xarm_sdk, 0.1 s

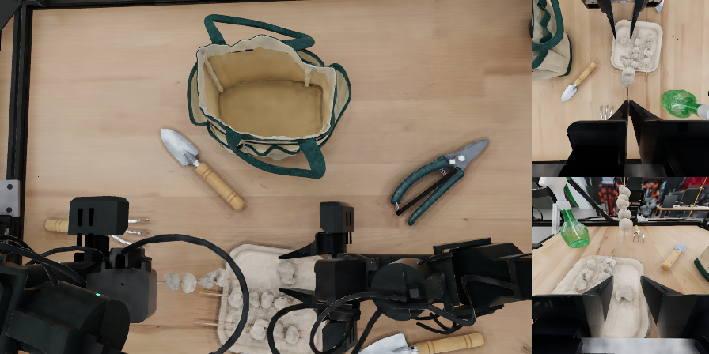R -48 21 46, -1 91 -41, 100 1 1, 38. L -52 191 157, -1 -29 -96, -100 0 1, 1. Camera 4 -1 706, 12 8 -99, 0 -100 -8
right.set_servo_cartesian([-47.9, 20.7, 45.6, 179.0, -66.0, 91.6])
right.set_gripper_position(405)
left.set_servo_cartesian([-51.9, 191.0, 156.9, 179.5, -17.0, -89.8])
left.set_gripper_position(16)

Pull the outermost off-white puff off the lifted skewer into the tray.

right.set_servo_cartesian([-50.5, 58.6, 69.7, 179.1, -66.0, 91.6])
right.set_gripper_position(435)
left.set_servo_cartesian([-51.9, 191.0, 156.9, 179.5, -17.1, -89.8])
left.set_gripper_position(0)
